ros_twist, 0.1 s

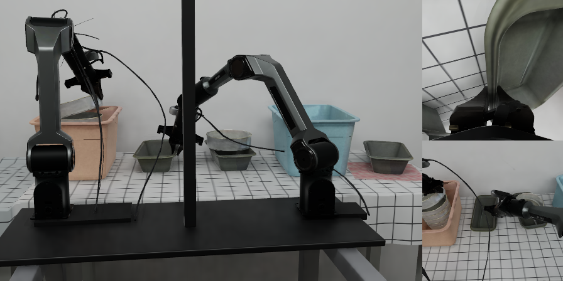R 460 37 51, 54 22 -81, 4 96 29, 9. L 440 273 231, 54 -29 -79, 17 96 -24, 4. Camera -1043 -22 414, 98 -3 -22, -3 -100 0

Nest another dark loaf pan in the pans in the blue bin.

right_twist: {linear: {x: 0.006, y: 0.009, z: 0.068}, angular: {x: 0.03, y: -0.04, z: 0.02}}
right_gripper: {position: 0.000}
left_twist: {linear: {x: -0.001, y: 0.002, z: -0.037}, angular: {x: 0.00, y: 0.00, z: 0.00}}
left_gripper: {position: 0.000}
